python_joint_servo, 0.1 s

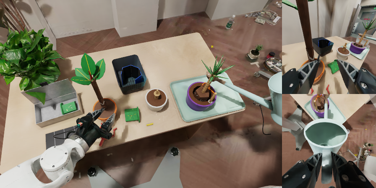R joints 73 -44 -134 -62 78 -15 68, 290 -644 307, 15 7 -99, 75 -65 7, 18. L joints 47 -17 -6 -127 -67 -4 17, 400 76 171, 70 -61 -36, -61 -78 13, 46. Camera 104 0 817, 48 -10 -87, -20 -98 0
right.servo_j([1.267, -0.760, -2.330, -1.083, 1.354, -0.259, 1.194])
right.gripper.move(0.018)
left.servo_j([0.812, -0.293, -0.102, -2.218, -1.175, -0.078, 0.300])
left.gripper.move(0.046)

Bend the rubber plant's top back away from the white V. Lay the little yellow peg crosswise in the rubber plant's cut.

right.gripper.move(0.000)
left.servo_j([0.788, -0.205, -0.123, -2.115, -1.159, -0.203, 0.025])
left.gripper.move(0.044)
